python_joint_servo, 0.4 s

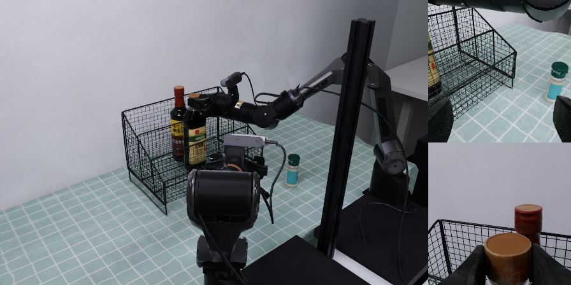R joints 47 109 -66 39 -49 -29, 434 40 270, 93 36 1, 36 -93 -3, 32. L joints -42 50 -8 22 -27 -22, 184 89 205, 62 -74 -26, -76 -65 2, 74. Camera -473 694 735, 69 -55 -48, -62 -78 0
right.servo_j([0.817, 1.902, -1.146, 0.688, -0.852, -0.514])
right.gripper.move(0.032)
left.servo_j([-0.738, 0.876, -0.133, 0.382, -0.466, -0.380])
left.gripper.move(0.074)

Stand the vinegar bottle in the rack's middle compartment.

right.servo_j([0.809, 1.901, -1.143, 0.672, -0.841, -0.475])
right.gripper.move(0.000)
left.servo_j([-0.721, 0.868, -0.137, 0.391, -0.443, -0.376])
